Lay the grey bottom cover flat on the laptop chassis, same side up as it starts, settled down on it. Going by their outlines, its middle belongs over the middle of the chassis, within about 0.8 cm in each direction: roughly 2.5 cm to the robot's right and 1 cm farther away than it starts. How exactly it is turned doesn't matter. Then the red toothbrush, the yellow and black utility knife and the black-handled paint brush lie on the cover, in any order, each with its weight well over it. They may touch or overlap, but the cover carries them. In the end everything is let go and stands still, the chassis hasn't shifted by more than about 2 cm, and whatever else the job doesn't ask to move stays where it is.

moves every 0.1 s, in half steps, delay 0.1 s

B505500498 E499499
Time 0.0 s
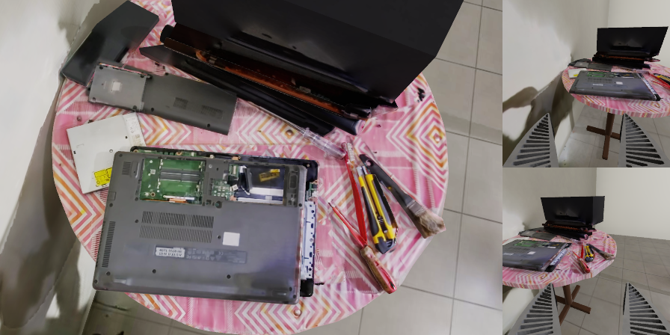C574 R579666205491544589599501510119e584644048 L468665194492543590600502508119e469644037 E500527

B510499499
B515499500
B519499500
B521499500
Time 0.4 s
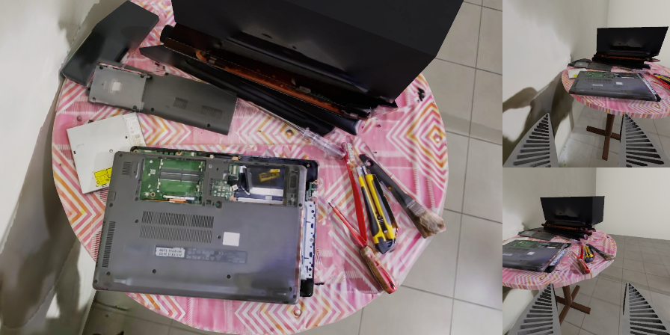C574 R579666207491544589599501510119e584644049 L468665196492543590600502507119e469644039 E500527

B522498500
B522498500
B522498500
B522498500
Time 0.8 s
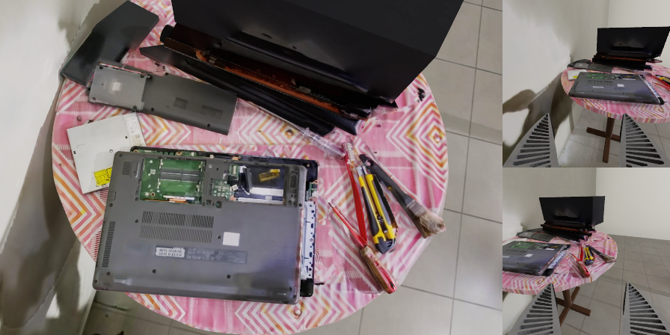C574 R579666211491544589599501510119e584644054 L468665201492543590600502507119e469644043 E500527

B521497500
B521497500
B521497500
B522497500
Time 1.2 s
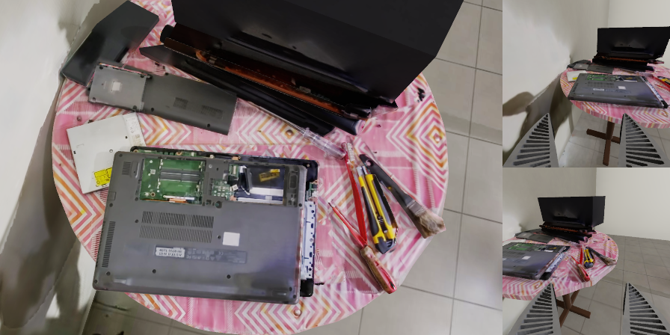C574 R578666216491544589599501510119e583644059 L468665205492543590600502507119e469644048 E500527

B522497500
B522497500
B522497500
B522497500
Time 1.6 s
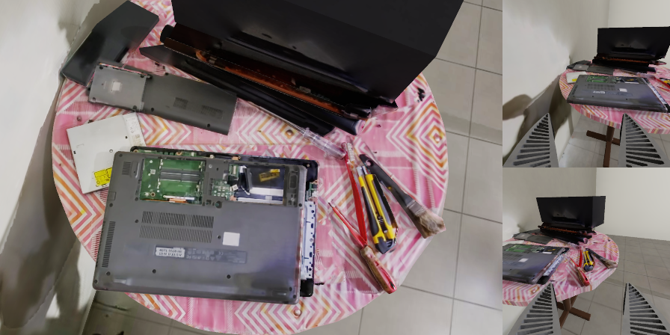C574 R578666221491544589599501510119e583644064 L467665210492544590600502507119e469644053 E500527

B522497500
B522497500
B522497500
B522497500
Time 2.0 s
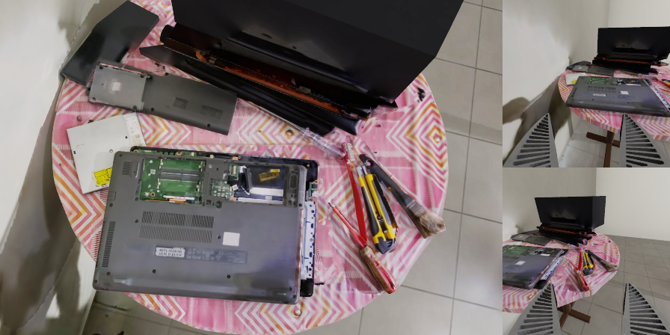C574 R578666226491544589599501510119e583644069 L467665215492544590600502507119e468644058 E500527

B522497500
B522497500
B522497500
B522497500
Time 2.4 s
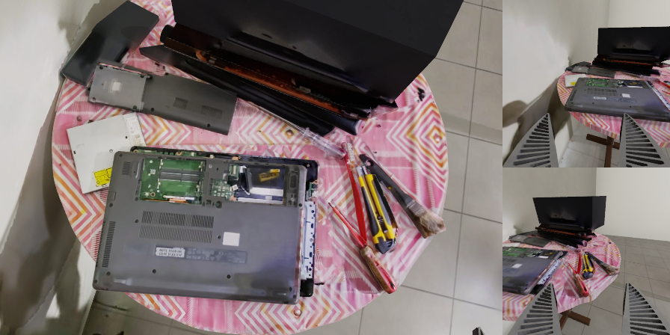C574 R578666231491544589599501510119e583644074 L467665220492544590600502507119e468644063 E500527

B522497500
B522497500
B521497500
B521497500
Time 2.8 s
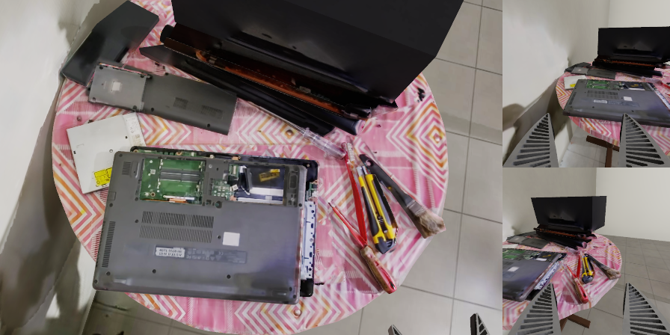C574 R578666236491544589599501510119e583644078 L467665225492544590600502507119e468644068 E500527

B521497500
B522497500
B522497500
B522497500
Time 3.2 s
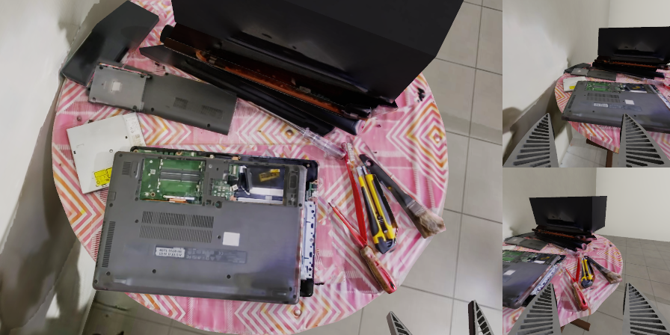C574 R578666240491544589599501510119e583644083 L467665230492544590600502507119e468644072 E500527

B522497500
B522497500
B522497500
B522497500
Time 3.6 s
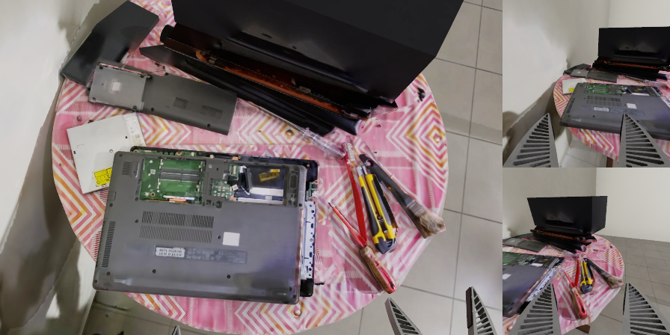C574 R578666245491544589599501510119e583644088 L467665234492544590600502507119e468644077 E500527

B522497500
B522497500
B522497500
B522497500
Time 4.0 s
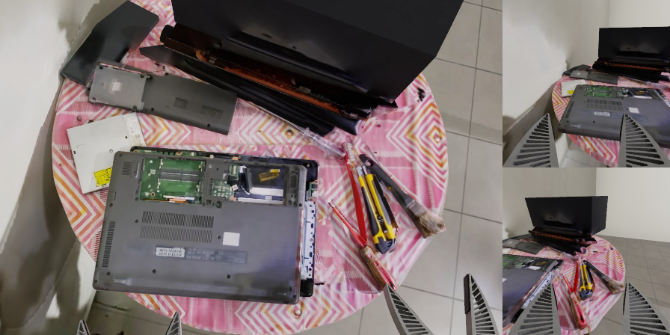C574 R578666250491544589599501510119e583644093 L467665239492544590600502507119e468644082 E500527

B522497500
B522497500
B522497500
B522497500
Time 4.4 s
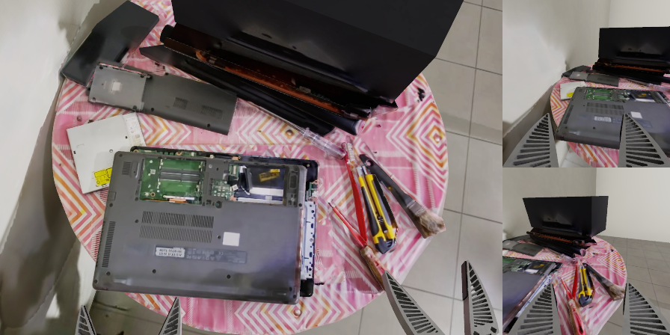C574 R577666255491544589599501510119e582644098 L467665244492544590600502507119e468644087 E500527

B521497500
B521497500
B521497500
B522497500
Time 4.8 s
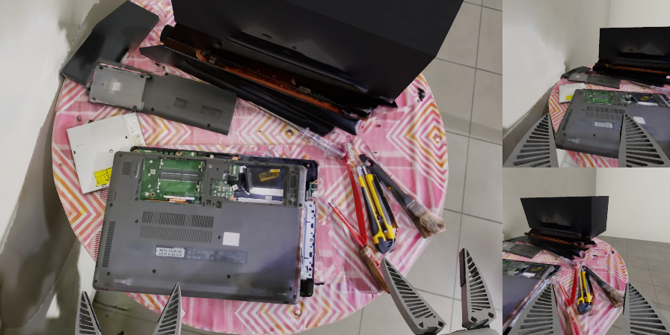C574 R577666260491544589599501510119e582644103 L466665249492544590600502507119e467644092 E500527

B522497500
B522497500
B522497500
B522498500
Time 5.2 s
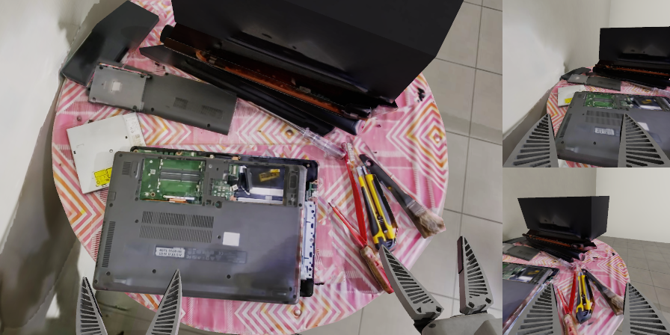C574 R577666265491544589599501510119e582644107 L466665254492544590600502507119e467644097 E500527

B522498500
B522497500
B522497500
B522497500
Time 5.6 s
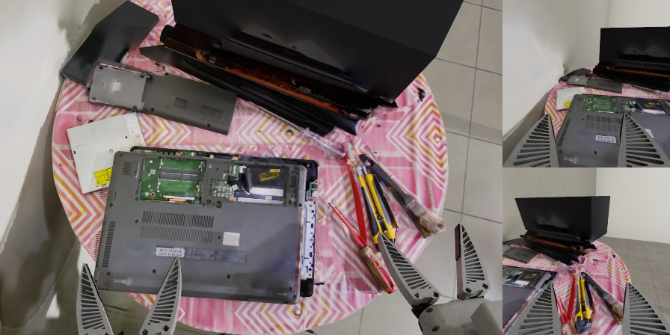C574 R577666270491544589599501510119e582644112 L466665259492544590600502507119e467644101 E500527

B522497500
B522497500
B522497500
B522497500
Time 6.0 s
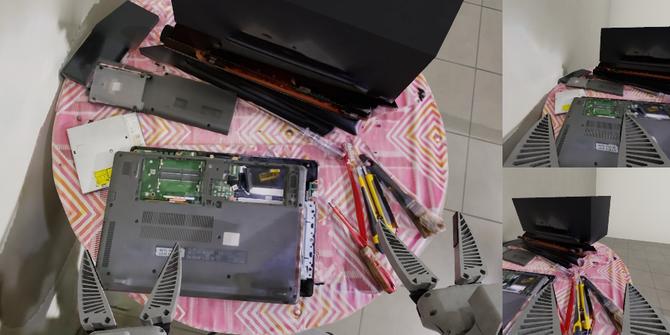C574 R577666275491544589599501510119e582644117 L466665264492544590600502507119e467644106 E500527

B522497500
B522497500
B522497500
B521497500
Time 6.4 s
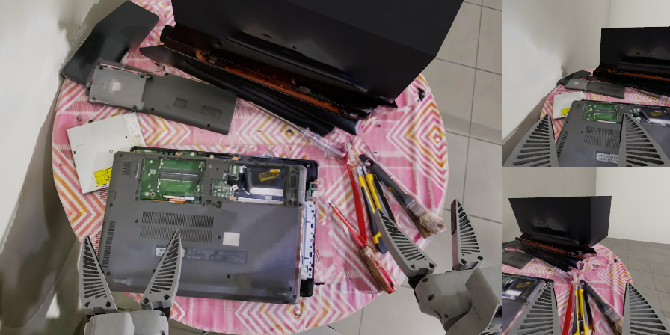C574 R577666279491544589599501510119e582644122 L466665269492544590600502507119e467644111 E500527

B521497500
B521497500
B522497500
B522497500
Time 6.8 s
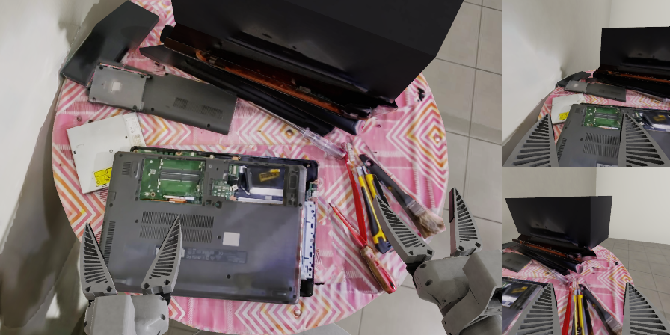C574 R576666284491544589599501510119e582644127 L466665273492544590600502507119e467644116 E500527

B522497500
B522497500
B522497500
B517498500
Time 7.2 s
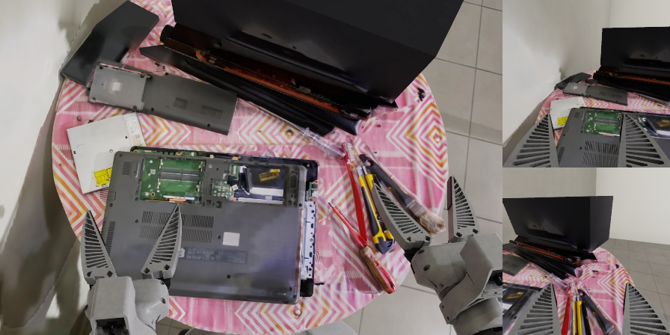C574 R576666289491544589599501510119e581644132 L465665278492544590600502507119e467644121 E500527

B512498500
B507498500
hold
hold
